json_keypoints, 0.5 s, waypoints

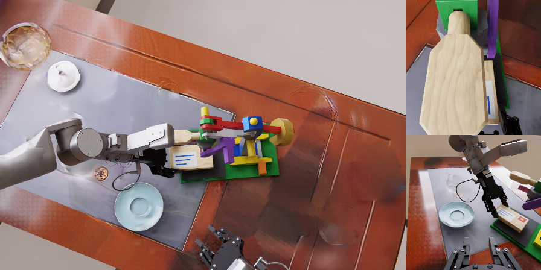R 233 -16 129, 37 86 -34, 93 -36 11, 30. L 391 125 41, 31 -64 -70, -91 -42 -1, 60. Camera 149 -37 1093, 29 11 -95, 35 -94 0
{"right": {"points": [187.7, -119.7, 169.8, 209.6, -7.1, 126.6, 255.8, -24.9, 132.1]}, "left": {"points": [353.5, 201.7, 125.1, 354.5, 107.7, 40.5, 426.8, 141.6, 41.4]}}

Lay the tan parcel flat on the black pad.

{"right": {"points": [187.8, -119.6, 169.5, 209.6, -7.0, 126.6, 255.6, -24.7, 132.1]}, "left": {"points": [353.4, 201.4, 113.3, 360.3, 110.9, 28.2, 419.6, 139.1, 28.4]}}
